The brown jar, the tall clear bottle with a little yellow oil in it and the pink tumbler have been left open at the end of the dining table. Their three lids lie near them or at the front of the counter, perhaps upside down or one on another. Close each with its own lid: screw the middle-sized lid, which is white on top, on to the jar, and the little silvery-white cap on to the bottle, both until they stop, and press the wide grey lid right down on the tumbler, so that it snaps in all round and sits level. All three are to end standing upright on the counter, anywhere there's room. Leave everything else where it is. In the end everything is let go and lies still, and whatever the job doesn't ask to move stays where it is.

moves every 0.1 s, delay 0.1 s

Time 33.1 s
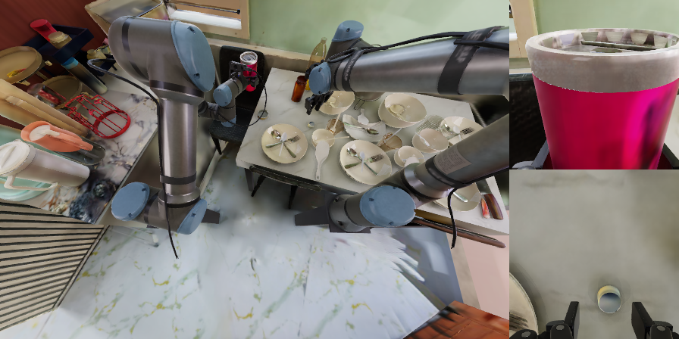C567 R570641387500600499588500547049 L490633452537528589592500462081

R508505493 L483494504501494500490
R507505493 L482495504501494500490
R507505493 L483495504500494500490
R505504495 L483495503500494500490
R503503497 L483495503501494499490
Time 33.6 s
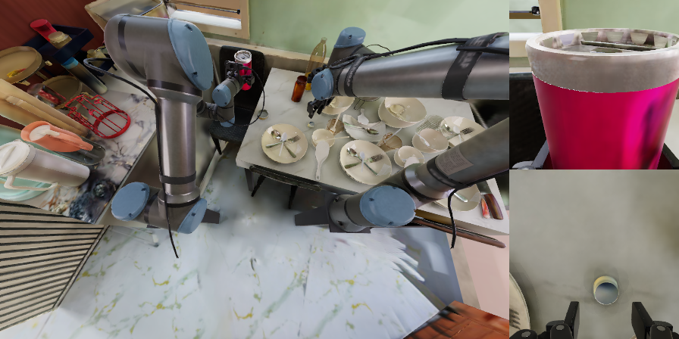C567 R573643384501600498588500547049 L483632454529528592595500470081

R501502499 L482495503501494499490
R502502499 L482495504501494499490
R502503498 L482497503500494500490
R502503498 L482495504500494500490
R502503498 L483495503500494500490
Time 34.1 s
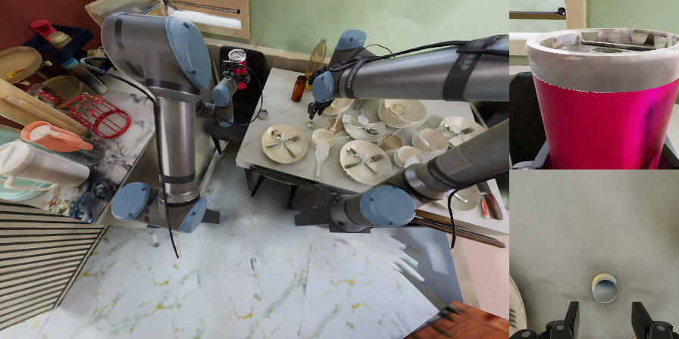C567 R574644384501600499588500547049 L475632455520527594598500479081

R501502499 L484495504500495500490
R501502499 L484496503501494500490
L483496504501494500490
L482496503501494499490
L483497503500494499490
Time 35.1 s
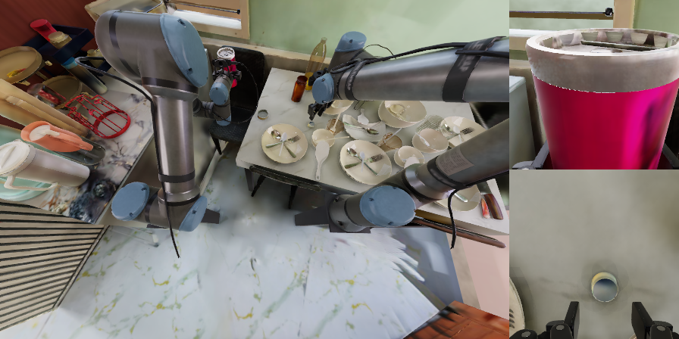C567 R574645383501600499588500547049 L460631458503527596600500497081

L484496503501495500490
L483495504501494499490
L483495504501494499490
L482496504500494499490
L482497504500494500490
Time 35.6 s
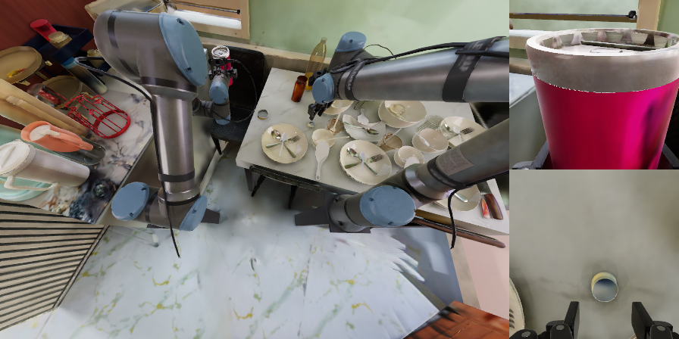C567 R574645383501600499588500547049 L453630459495527596600499506081

L482496504500494500490
L485495503501494500490
L485496503501494500490
L484495503501494500490
L483497504500494500490
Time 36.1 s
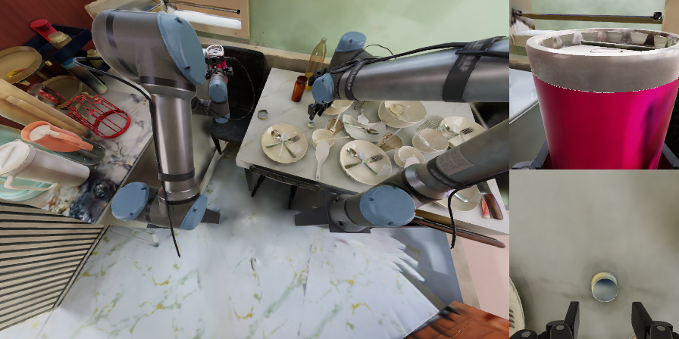C567 R574645383501600499588500547049 L446629461486527595599499515081

L482498503500494500490
L483497504501494500490
L482497503501494499490
L482497504500494499490
L485497503500495500490
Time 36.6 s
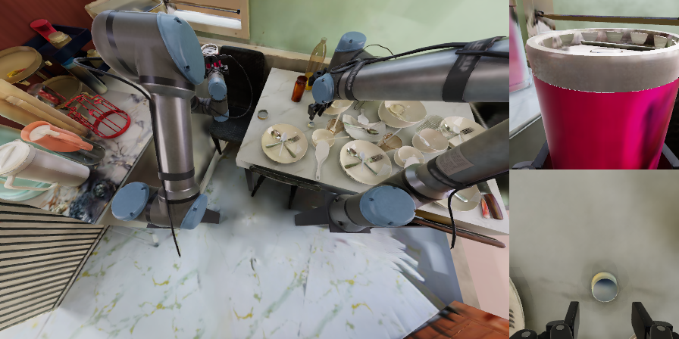C567 R574645383501600499588500547049 L439629462477527594597499524081

L485496503500495500490
L484496503501494500490
L482497503500493499490
L483496504501494500490
L483497503500494500490
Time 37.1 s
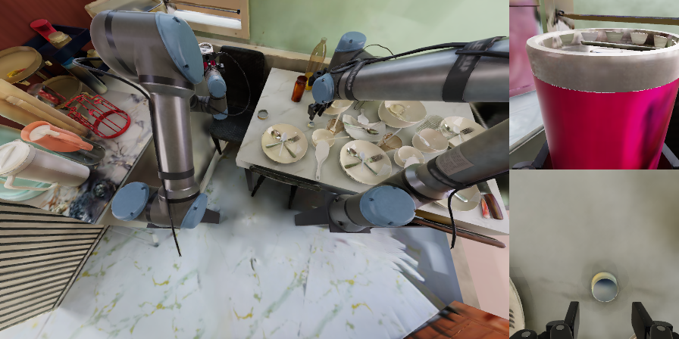C567 R574645383501600499588500547049 L432629464469528591595499532081

L482496504501494500490
L482498503500494500490
L484498503501495500490
L485498503500494500490
L484498503500494499490
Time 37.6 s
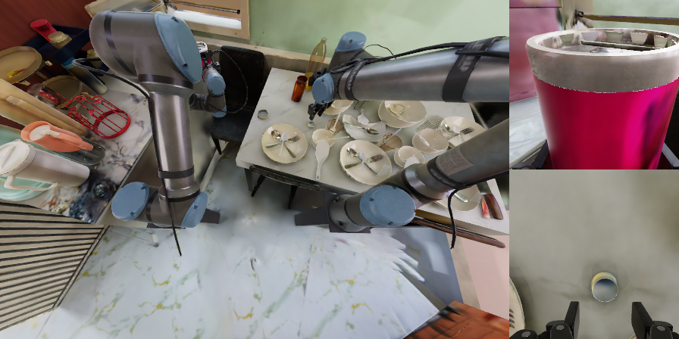C567 R574645383501600499588500547049 L425628465462527588592499540081

L482497503500494500490
L482497503501494500490
L483496503501494500490
L483498503500494499490
L482498503500494500490
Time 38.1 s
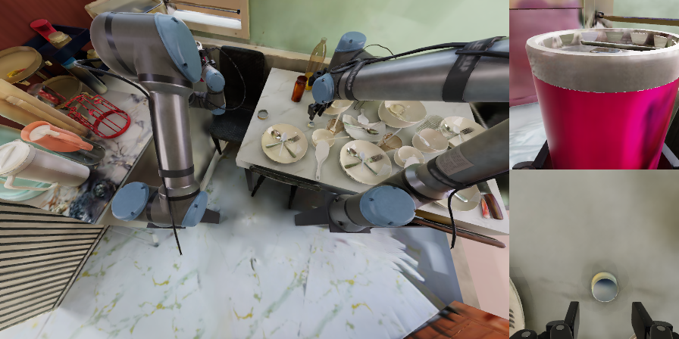C567 R574645383501600499588500547049 L417628466454527584588499548081

L483497503501494500490
L483497503501494500490
L484498503500494500490
L483498503500494500490
L483498503500494500490
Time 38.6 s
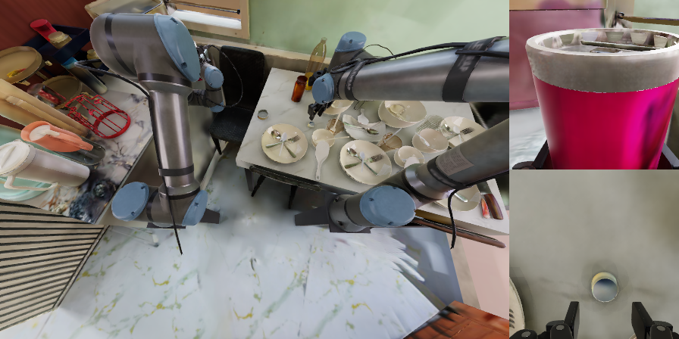C567 R574645383501600499588500547049 L410627468446527580583499556081

L482498502501494499490
L482498503500494500490
L482498502500494500490
L483498503500494500490
L483498502501494500490
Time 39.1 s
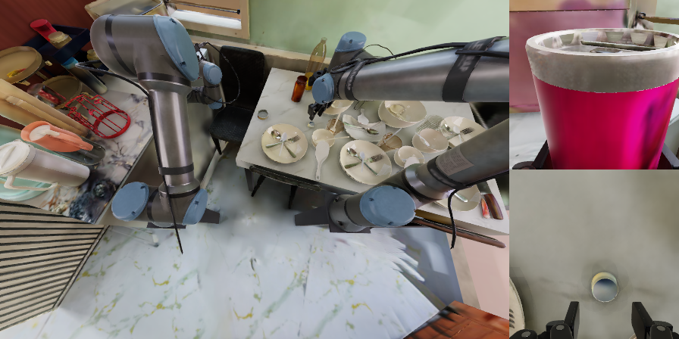C567 R574645383501600499588500547049 L402627469439527575577499563081

L483498503501494500490
L482498503500494500490
L483498503500494499490
L482498502500494500490
L483498502501494500490
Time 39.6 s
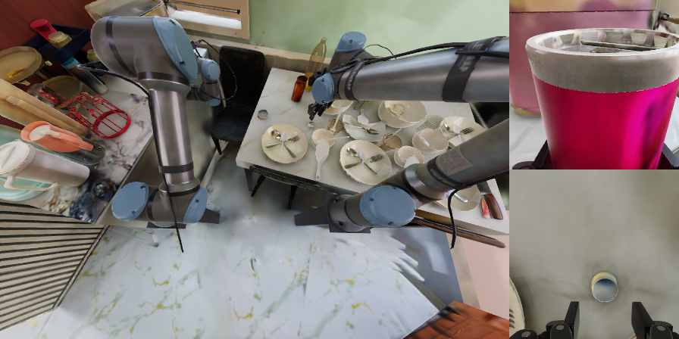C567 R574645383501600499588500547049 L395627470433527569571498570081

L482499503500494500490
L484499503500495500490
L483498502500494500490
L483498502501494500490
L482498502501493500490
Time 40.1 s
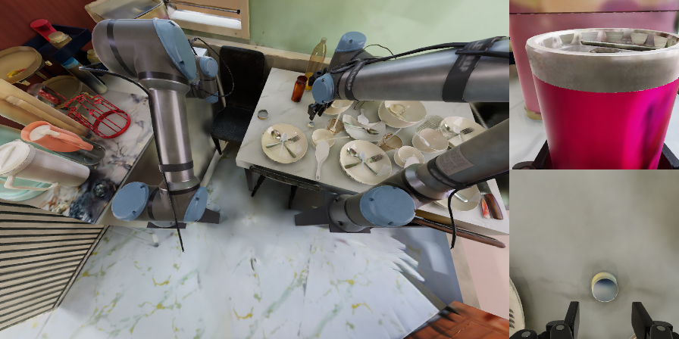C567 R574645383501600499588500547049 L388626471427527562565499576081

L482499503500493500490
L483498502500493500490
L483498502500494500490
L484498502501494500490
L488499502501495500490
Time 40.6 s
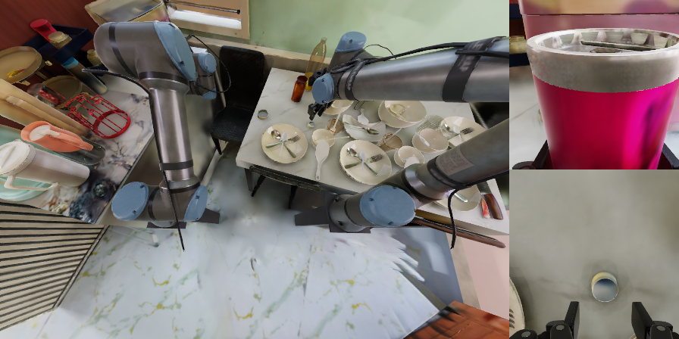C567 R574645383501600499588500547049 L380626472421527555557499582081

L489500501501495500490
L489500501500495500490
L488500501500494499490
L490500501500494499490
L491500501500495500490
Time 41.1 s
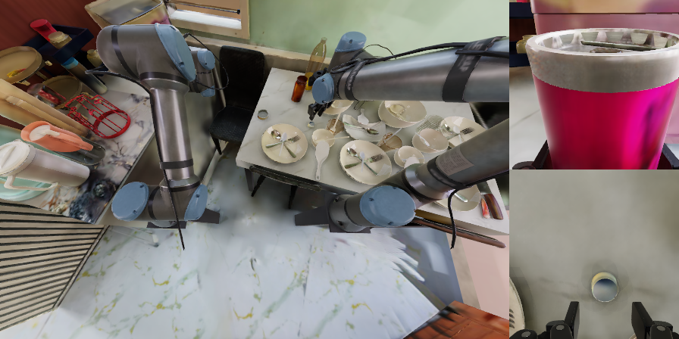C567 R574645383501600499588500547049 L376627473417528548550498587081

L491500501500496500490
L491500501501496500490
L494499500501497500490
L496500500
L498502500500498500490
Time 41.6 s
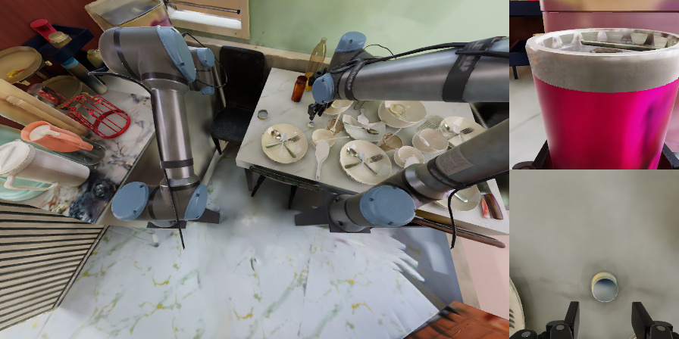C567 R574645383501600499588500547049 L373627473415527544546498589081

L498504500
L498503500
L499503500
L498502500500499500490
L498502500
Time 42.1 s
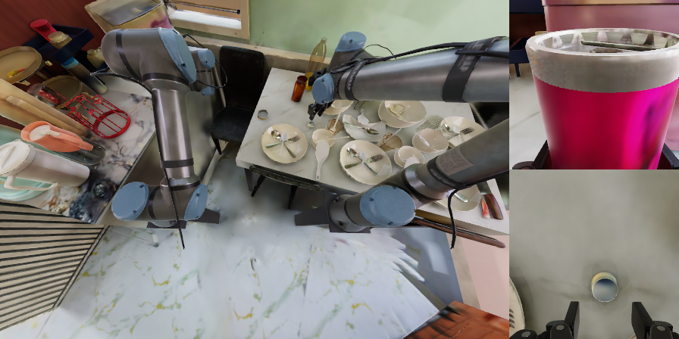C567 R574645383501600499588500547049 L373629473414528543544498590081

L498501500
L499501500
L499501500
L499501500
L499501500
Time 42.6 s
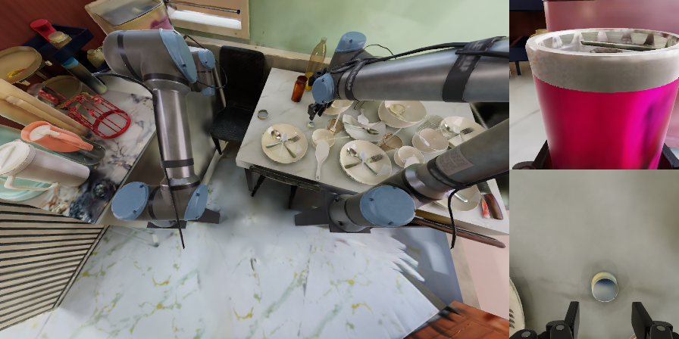C567 R574645383501600499588500547049 L373631473414528542544498590081

L499501500
L499501500
L499501500
L499501500
hold
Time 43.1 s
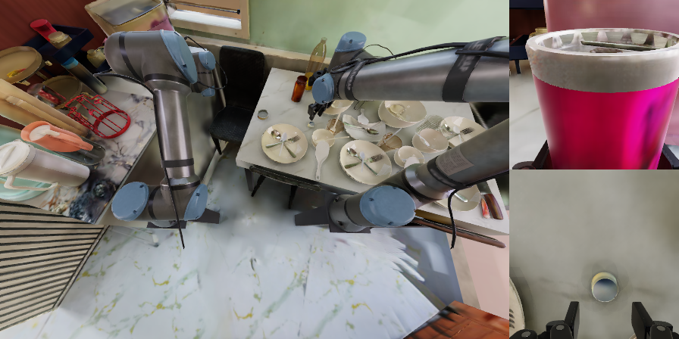C567 R574645383501600499588500547049 L372631474414528542544498590081

L499501500
hold
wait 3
R501505500 L499501499500499500514
R501509500 L499501499500499500506
R501515501 L500501499500499500506
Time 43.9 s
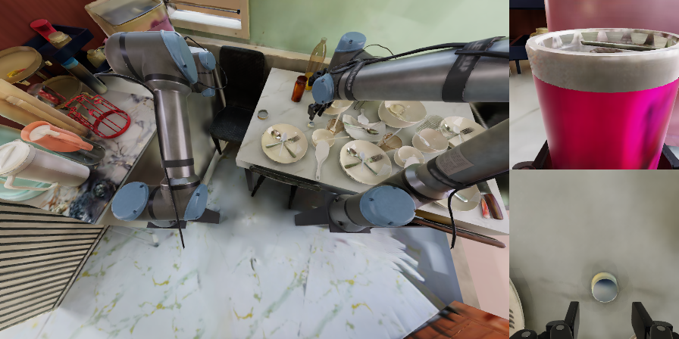C567 R574646383501600499588500547049 L372632473413527542543498590085

R501516501501500501500
R502517501
R502515500
R501515500 L504498499
R500516500 L506497497
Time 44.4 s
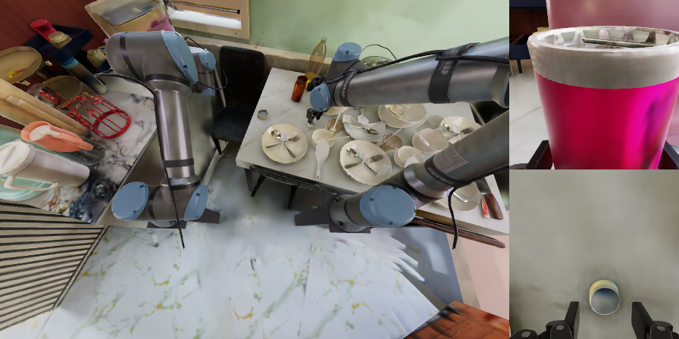C567 R574653384500600500588500547049 L373632473413527542543498590087

R500517500 L508496496
R501513500 L510494495
R501508500 L513493494
R500506500 L515493493
R500504500 L509495495
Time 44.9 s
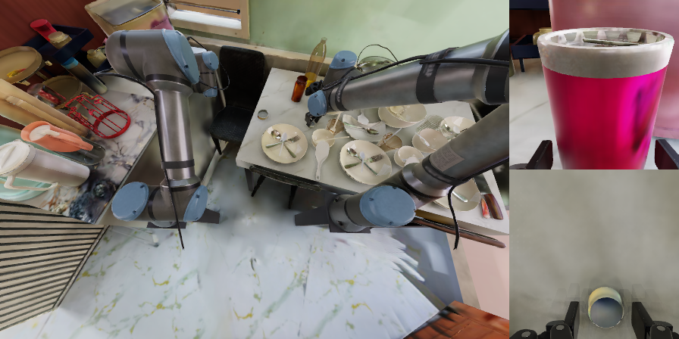C567 R574658384500600500588500547049 L378631471413528542543498590087

R500502500500500500469 L508493496
R500500500500500500469 L508490495
R500500500500500500470 L512488494
R500500500500500500486 L511489494
R500500500500500500486 L509489495
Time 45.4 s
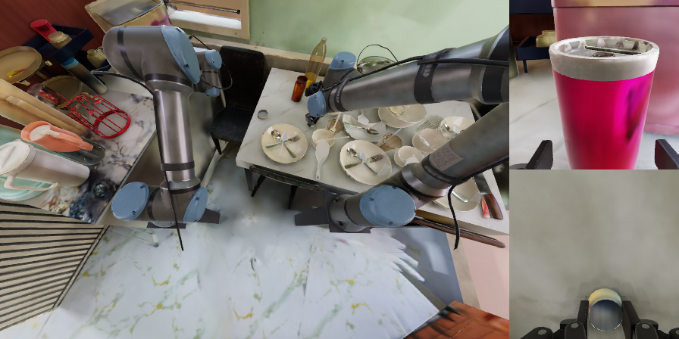C567 R574658384500600500588500547031 L382628469413528542543498590087

R500500500500500500486 L507488496
L506488497
L505488497
L505489497
L504490497
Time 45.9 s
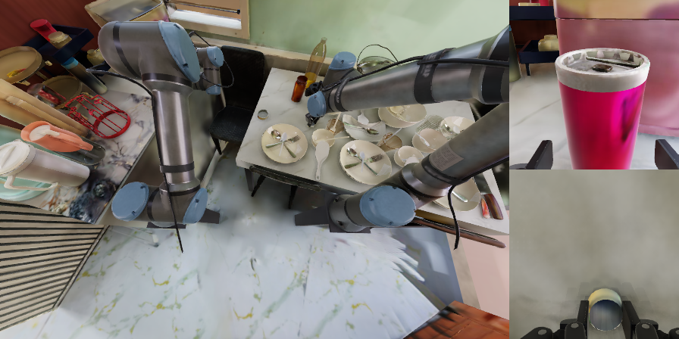C567 R574658384500600500588500547031 L385624467413528542543498590087

L504491498
L503492498
L504492498
L503493498
L503493498
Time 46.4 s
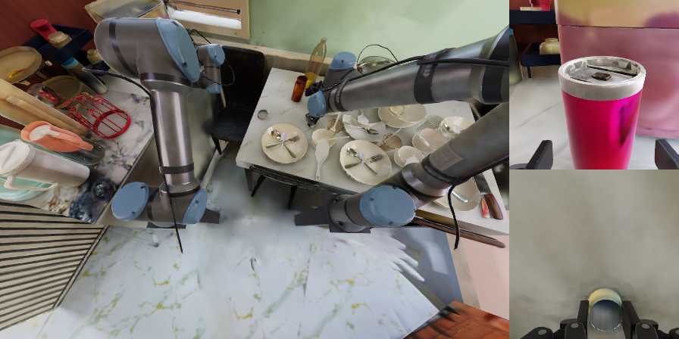C567 R574658384500600500588500547031 L386621466413528542543498590087

L502495499
L502495499
L501495499
L501494499
L502494499
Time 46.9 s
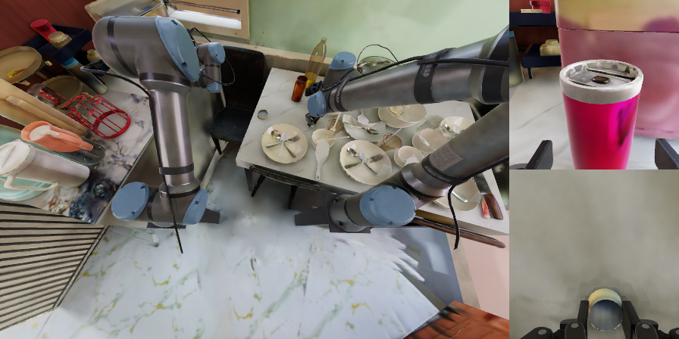C567 R574658384500600500588500547031 L387620466413528542543498590087

L502494499
L502495499
L501495499
L501495499
L501495499
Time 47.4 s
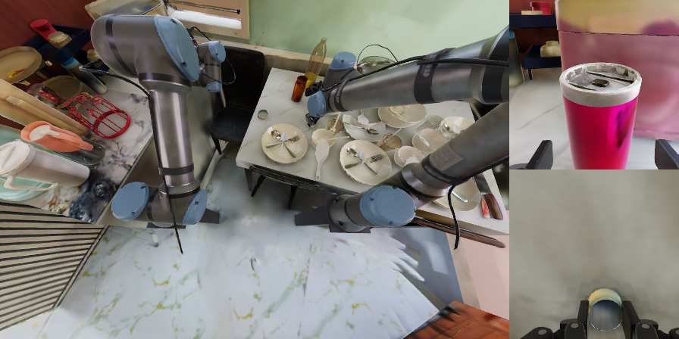C567 R574658384500600500588500547031 L388619466413528542543498590087

L501495498
L501495498
L501495499
L502495499
L501495499
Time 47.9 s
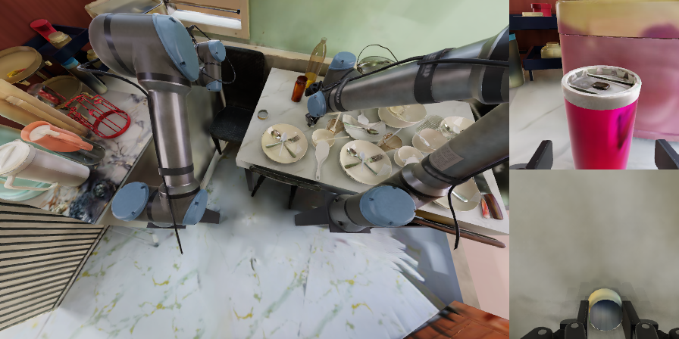C567 R574658384500600500588500547031 L388618466413528542543498590087

L501495499
L500497500
L500498500
L500498500
L500498500
L500498500
L500498500
L500498500
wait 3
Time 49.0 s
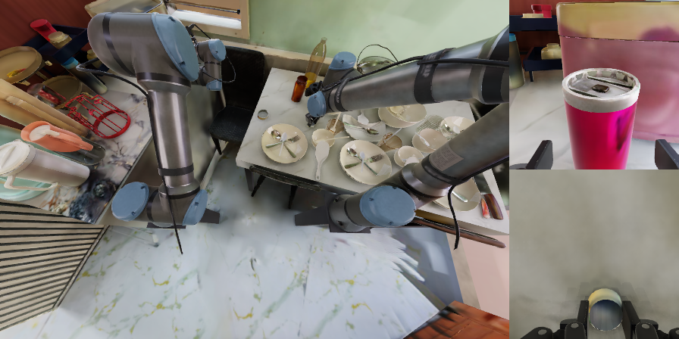C567 R574658384500600500588500547031 L388617465413527542543498590087

hold
R501495500 L506500499500502500500
R501489501500499500490 L512500498
R500484501 L516500498500504500500
R500483504500497500490 L516501498499503500500
R501484504500497500490 L516501498499504500500
R501484506501496500490 L517501497499503500500
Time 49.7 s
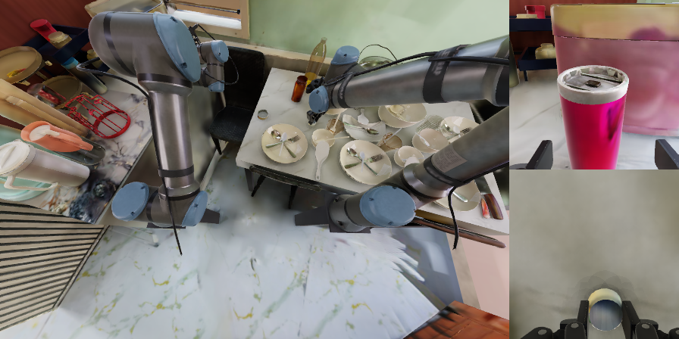C567 R575652384500600499586500550031 L395616465415527545547498588087

R501484505 L516501497500504500500
R501483506500497501490 L516501497500504500500
R501483506500497501490 L516501498499504500500
R502484506500497500490 L517501498499503500500
R501487505 L514501498
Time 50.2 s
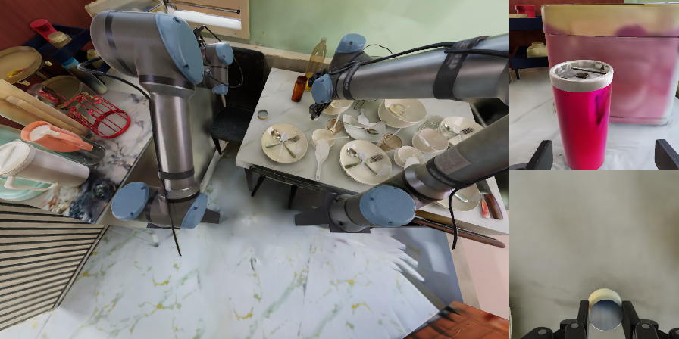C567 R575646386500600500584500554031 L402616464418528550552498586087

R502488507500498500490 L513501498500503500500
R502487508500497500490 L514501497500503500500
R502486510500497500490 L516501497499504500500
R502486510500497500490 L517501497499503500500
R503486511501497501490 L516501498499503500500
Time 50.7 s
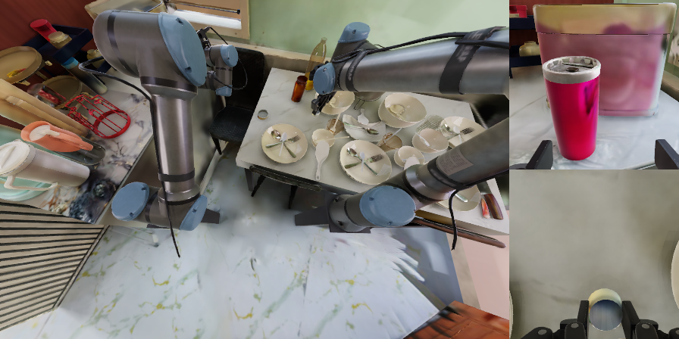C567 R576640390500600499582500557031 L409616463420528554556499583087

R503487510500497500490 L517501498500503500500
R503487510500497500490 L516501498500503500500
R502486511 L516501497499503500500
R502492507500498500490 L511501498
R502492508 L511501498499502500500
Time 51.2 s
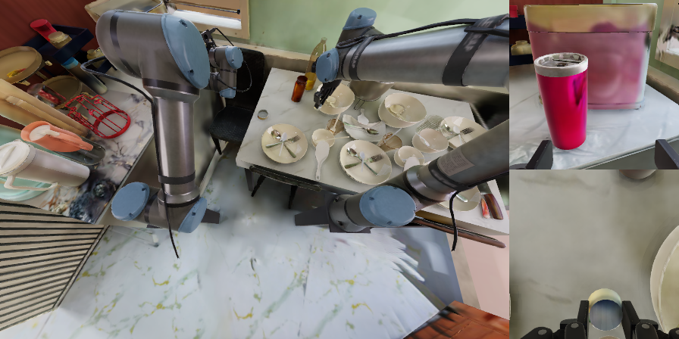C567 R577634394500600500580500561031 L416616462423528557559499581087

R503492509500498500490 L512501498500503500500
R504489513500498500490 L516501498500504500500
R504489512500497500490 L517501497499504500500
R504489512 L517501497499503500500
R504489512500497500490 L517501497499503500500
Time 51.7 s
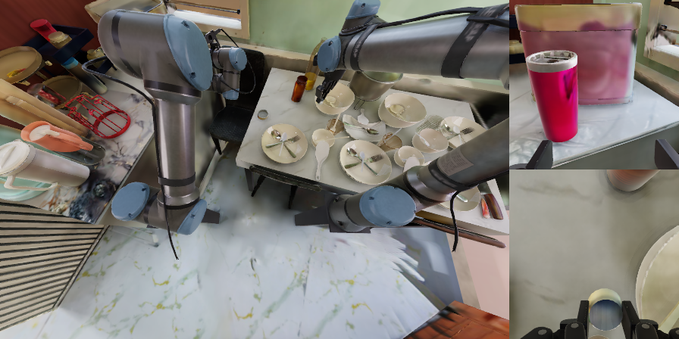C567 R578630399500600500577500564031 L423616461426528561563499578087

R504489512 L516502498
R504489512500497500490 L516502497500503500500
R502493508 L510501498
R503493508 L511501498499503500500
R503492510500499500490 L512501498499503500500
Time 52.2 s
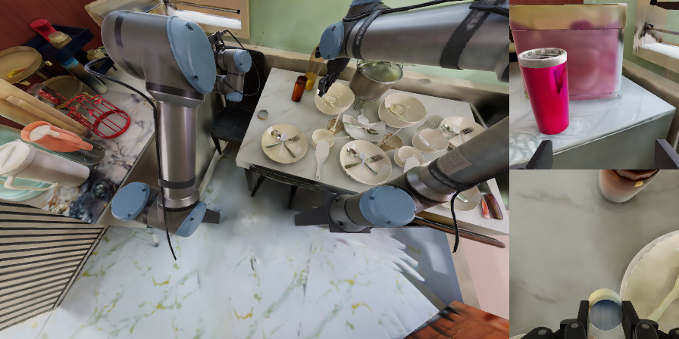C567 R579626403500600499575500566031 L428616460428528563566499575087

R504489513500498500490 L517501497499503500500
R504490513 L516502497500503500500
R505490512500498500490 L517502498499503500500
R505490513500498500490 L516501498500504500500
R504490513500497500490 L517502497499504500500
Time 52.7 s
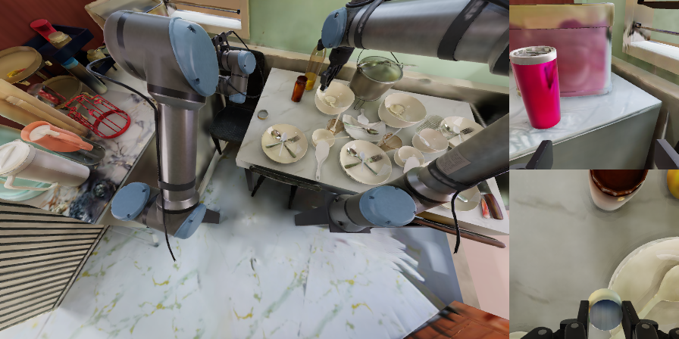C567 R581621409500600500573501568031 L436616459431529567569499572087

R504490513 L516501497500503500500
R503494508 L511501498
R504494509500499500490 L511501499499502500500
R504493510 L512503498499503500500
R505490513500498500490 L517502498499504500500
